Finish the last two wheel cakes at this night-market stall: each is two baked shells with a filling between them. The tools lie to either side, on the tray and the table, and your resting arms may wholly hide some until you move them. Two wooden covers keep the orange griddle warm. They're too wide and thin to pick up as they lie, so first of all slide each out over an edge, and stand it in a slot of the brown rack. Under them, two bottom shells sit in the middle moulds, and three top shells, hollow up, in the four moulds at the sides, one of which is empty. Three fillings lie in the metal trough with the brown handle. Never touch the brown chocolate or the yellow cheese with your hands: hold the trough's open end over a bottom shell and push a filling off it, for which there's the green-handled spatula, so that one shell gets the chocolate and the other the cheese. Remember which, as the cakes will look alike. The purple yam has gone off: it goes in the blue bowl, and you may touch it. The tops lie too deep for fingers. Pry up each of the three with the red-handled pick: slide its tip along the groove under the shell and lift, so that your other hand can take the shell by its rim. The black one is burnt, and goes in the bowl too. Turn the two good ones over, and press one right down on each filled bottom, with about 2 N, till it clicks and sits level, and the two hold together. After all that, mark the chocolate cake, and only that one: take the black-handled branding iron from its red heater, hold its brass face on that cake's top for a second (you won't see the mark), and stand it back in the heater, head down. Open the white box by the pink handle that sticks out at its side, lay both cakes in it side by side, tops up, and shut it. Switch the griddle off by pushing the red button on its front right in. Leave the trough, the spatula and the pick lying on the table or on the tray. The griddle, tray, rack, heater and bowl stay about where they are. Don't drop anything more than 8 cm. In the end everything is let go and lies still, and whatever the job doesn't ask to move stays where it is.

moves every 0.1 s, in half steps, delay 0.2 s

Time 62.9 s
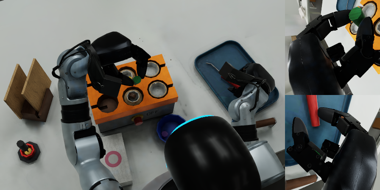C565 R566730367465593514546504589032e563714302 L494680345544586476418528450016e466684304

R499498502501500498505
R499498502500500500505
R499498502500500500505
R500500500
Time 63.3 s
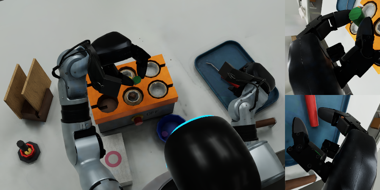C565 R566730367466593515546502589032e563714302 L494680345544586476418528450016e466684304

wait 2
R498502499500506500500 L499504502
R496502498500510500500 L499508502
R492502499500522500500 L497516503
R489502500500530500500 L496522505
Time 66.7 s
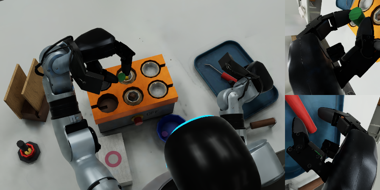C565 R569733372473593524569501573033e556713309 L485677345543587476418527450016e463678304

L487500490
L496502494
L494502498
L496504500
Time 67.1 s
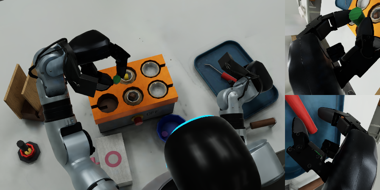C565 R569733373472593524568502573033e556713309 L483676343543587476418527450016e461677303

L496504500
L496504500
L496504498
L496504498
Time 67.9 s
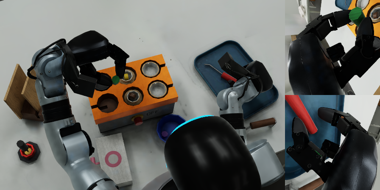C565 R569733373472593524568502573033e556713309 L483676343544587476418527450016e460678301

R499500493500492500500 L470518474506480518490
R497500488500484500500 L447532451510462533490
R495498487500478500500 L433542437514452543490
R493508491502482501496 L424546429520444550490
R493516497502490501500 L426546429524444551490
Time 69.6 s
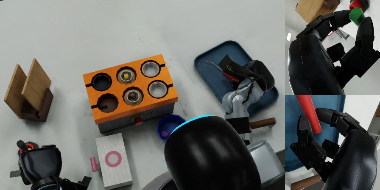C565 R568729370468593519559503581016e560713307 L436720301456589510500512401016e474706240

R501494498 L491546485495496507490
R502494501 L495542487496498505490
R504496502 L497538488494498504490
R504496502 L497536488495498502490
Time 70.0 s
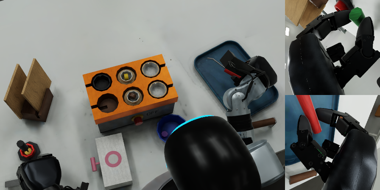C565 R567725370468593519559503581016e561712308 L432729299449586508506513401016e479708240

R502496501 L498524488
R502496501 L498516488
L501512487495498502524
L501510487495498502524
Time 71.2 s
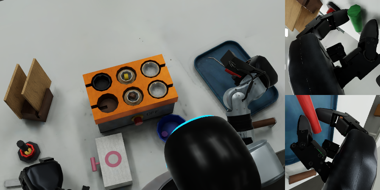C565 R568725371469593520559502580016e561712309 L432735297448585505507510401029e481708240

L500500500500500500505
L500500500500500500505
L500500500500500500505
R500494500492496499490 L503484499500500500505
R500488500483492499490 L507470499500500500505
R501480498467484495490 L533446514503510493500
R498476495457480495490 L557432529508518486500
R499474493450478494490 L585432547511530479500
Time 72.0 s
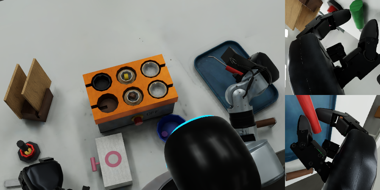C565 R568722371469594514556506583016e564710312 L433732297448585504507509401030e480708239

R499476491448478495490 L601438558514536473500
R501476492446476495490 L609446566514540471496
R501474492446476495490 L612448569515542469500
R496476490446476495490 L612452569513542469495
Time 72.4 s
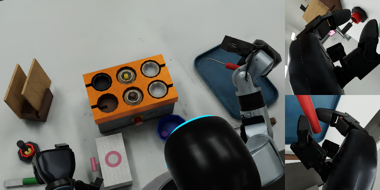C565 R567715371474595484544526586016e570702321 L446720305460590517492515401030e479708240

R488476488447478497490 L614454570513542469500
R475476481445478496490e558362542 L613458572513540469500
R475490468438488498490 L612462573511540468500
R440512457433482504490 L611466575511542468500
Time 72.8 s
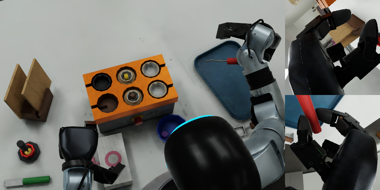C565 R567706373487590459534543584016e574689330 L465711318480593532473526407029e476711249

R446496464442484499490 L609470576509542469500
R438492463445484496490 L607474580509542469500
R433492463446484495490 L607476582509544469500
R435500468464492498490 L606478584509544469500
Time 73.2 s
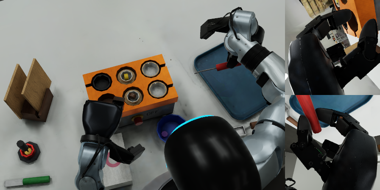C565 R556704367497571429523569568016e573671336 L483704332505590542458540419028e476713265

R443508476482502501490 L607478586509544469500
R464506487494508504490 L590482570508536475500
R479498498500506504490 L571488554506528481500
R490494504502506505490 L545492528505518489500
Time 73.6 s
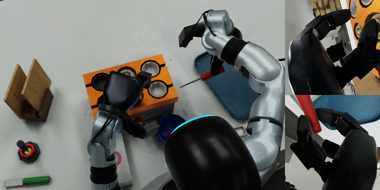C565 R546704362506555417522581555016e563666339 L499699347531584544449553432028e478712280

R491492505502504505490 L527494514502512494500
R491490505501504507490 L516492503503508499500
R491490505501504507490 L514488502503506499500
R493492506502504505490 L513488501503506497500
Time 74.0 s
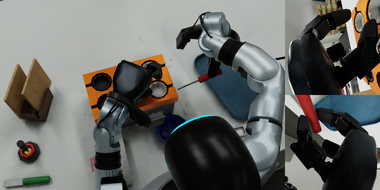C565 R545705361505555416523581554016e562665340 L505700352539582542447557437028e479710285

R494494504 L513488501503504497500
R497498503 L510490502
L506494502
L502496501
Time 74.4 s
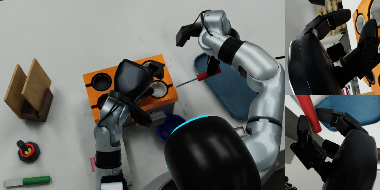C565 R544704361503555417522581554016e562665340 L506699352540582542447558438028e479710286

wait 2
R501502498
R501506498500498500490
R501504498
R501504498
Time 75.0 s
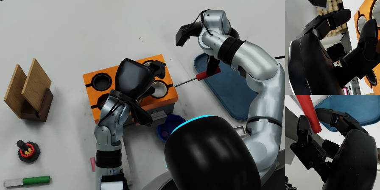C565 R544704362502556417522581555016e562665340 L507698352540581542447558439028e479709286

R497504497
R493504495
R486506492
R482508490e484486502
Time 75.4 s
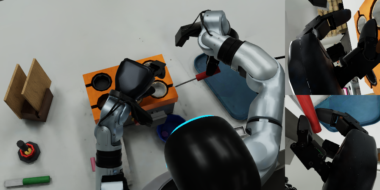C565 R544704362503556417521581555016e562665340 L507698352540581542447558439028e479709286

R478510491e480484502
R477512488
R477512488
R476506490
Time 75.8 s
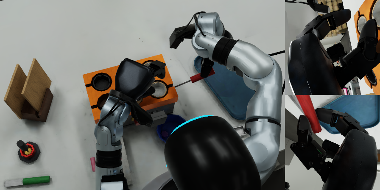C565 R540705360503556417520581555016e559663340 L507698352540581542447558439028e479709286

R483502493
R487502495
R487500495e483482499
R484500496e481480499
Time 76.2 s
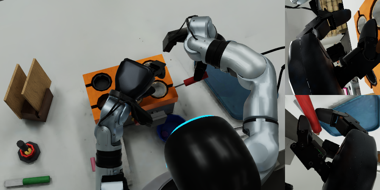C565 R536706359503555417521581555016e556663340 L507698352540581542447558439028e479709286

R490502493
R499506497
hold
R502502501498500504490
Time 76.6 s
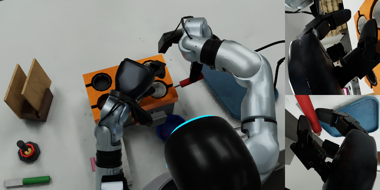C565 R533706358503556417521581555016e553661340 L507698352540581542447558439028e479709286

R504502502498500510490
R506502500494500519490
R508502501491498527490
R508502501490498533490
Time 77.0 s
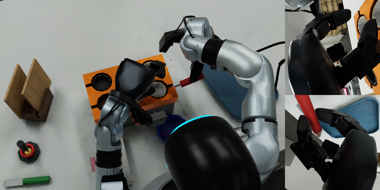C565 R534706358500555416518582554016e555662340 L507698352540581542447558439028e479709286

R506502502489498537490
R502500501494498526490e519498497
R497498501497498512490e505492498
hold
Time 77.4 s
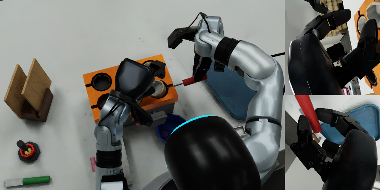C565 R535707359491550414504587550016e560664340 L507698352540581542447558439028e479709286

R503504499
hold
hold
hold
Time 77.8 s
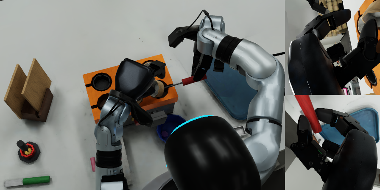C565 R535707359489549413501587549016e561663340 L507698352541581542447558439028e479709286

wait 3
L502506505500494500500
L503512508501488498500
L505520513500486500494
L508524517501488503494
L510526517501494503490
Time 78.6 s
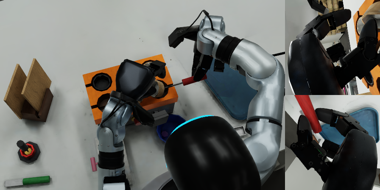C565 R535707359489549413501587549016e561663340 L507699353541580543451559437027e481710286

L510532517498496504492
L506522511498498504480
L505512504498500504483
L502506501501500503491
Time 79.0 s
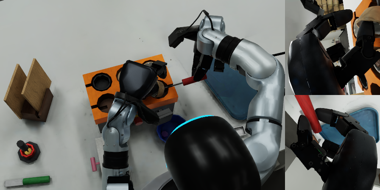C565 R535707359489549413501587549016e561663340 L509703355539580545453560435015e483711285

L502504501
L502504501
L502504501
hold
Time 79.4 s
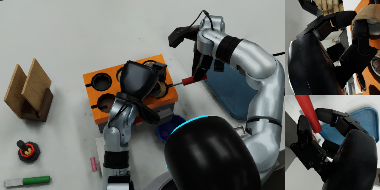C565 R535707359489549413501587549016e561663340 L509704356539580545453560435002e483711285

hold
L500496500
L498490499
R516492504 L494480498
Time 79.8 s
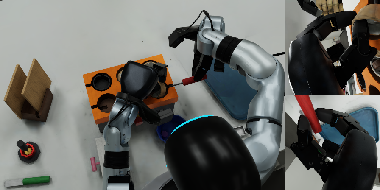C565 R535707359490549413501587549016e561663340 L509704356539580545453559435002e483711285

R527486507 L488472497
R533486510 L486468496
R520490509 L491476496
R518492510 L489478495
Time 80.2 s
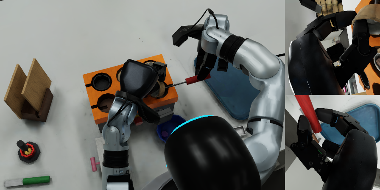C565 R538706359488547413500588548016e563662340 L508702355537581545452558434002e483710286

R518492510 L489478495
R519490510 L487476495
R518490510 L487478495
R516492509 L486478496
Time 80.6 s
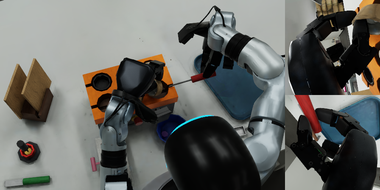C565 R541704360489547413500588547016e564662339 L506699355537581545452558434002e482710287

R518492510 L488478497
R516492509 L491480496
R510494507 L493486497
R505498504 L496490498
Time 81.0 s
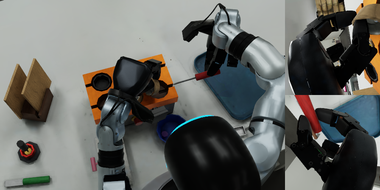C565 R544703361489547413500588547016e565661339 L505697354537581545452558435002e481709287

R503498503 L497492501
R503498503 L498492499
R503498503 L498492499
L498494499
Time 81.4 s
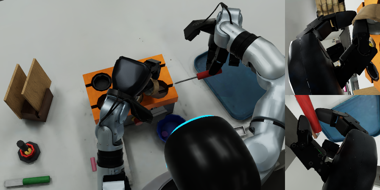C565 R544703361489547413500588548016e566661339 L504696354537581545452558435002e480709287

hold
hold
hold
hold
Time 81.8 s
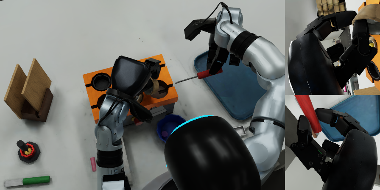C565 R545703361489548413500588548016e566661338 L504696354538581545452559435002e480709287

R516508509508508501490 L493490497510500498500
R533514518515518500490 L485480494521500496500
R560534532528536501490 L471460488543500490500
R573548542536548502490 L461446484560502486500
R575566545542556505490 L458438480570502484500
R563576546546556504490 L460438481571502482500
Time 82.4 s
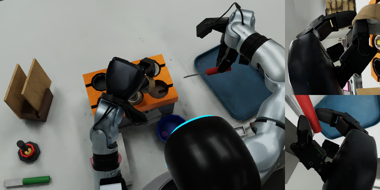C565 R554707366479559422510581559016e571662337 L501691353541570558455571446002e478710285

R546586541545554506490 L459442483569502481500
R534590538543552505490 L459442483568502483500
R517574527530536506490 L466452488553500488500
R501558518517520507490 L473458491539500490500
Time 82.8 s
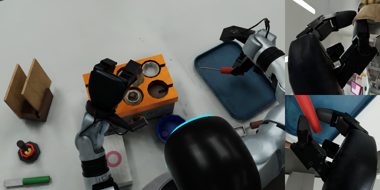C565 R566723372458576450531563571016e579670333 L494678350548533582464592484002e475710282

R497538512507506505490 L484478497519498495500
R503530503 L491496501507498499500
R506516500 L497506503
R508512497 L498506504
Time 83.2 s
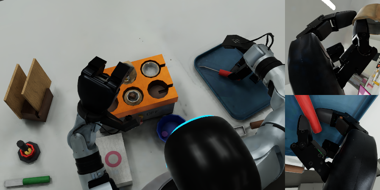C565 R566733375450579463537557573016e579677332 L490670348549511586470595505002e474709284

R507508494 L498508504
R505506493 L498506504
R505504493498502499504 L499506502
R507504494
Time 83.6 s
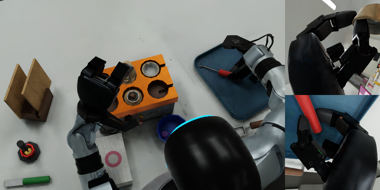C565 R566734375450579464537557573016e578678332 L490671348549511586469595506002e474709284

R506502496498502499514
R504500495498502499508
R504498495498502499516
R502496496498500499517
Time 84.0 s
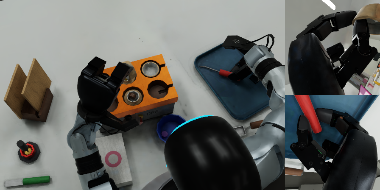C565 R567734375450579464538557573017e578678332 L490671348549511587469595505002e474709284

R499498497500500500514
R501500498500500500510
R500500500500500500508
R501502498500502500507
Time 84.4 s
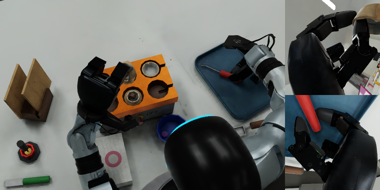C565 R567733375450579464538557572025e579677332 L490671348549511587469595505002e474709284

R501502498500500500507
R498502499500500500507
R500502500500500500506
R501502498500500500506
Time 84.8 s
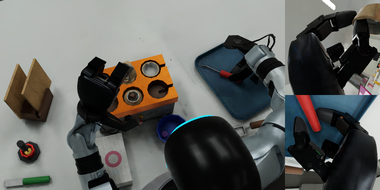C565 R567733375450579464538557573026e579677332 L490671348549511587469595505002e474709284

R502494501500500500506
R507484505500500500506
R514462508501500498506
R520440515501498498506
R511422511503496503507
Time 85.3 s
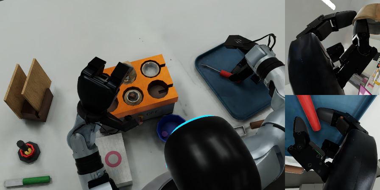C565 R567732375450579464538558572027e579676332 L490671348549511587469595505002e474709284

R498416506505494509507
R455420488511486526514
R417428476519480543514
R383428468523474558518
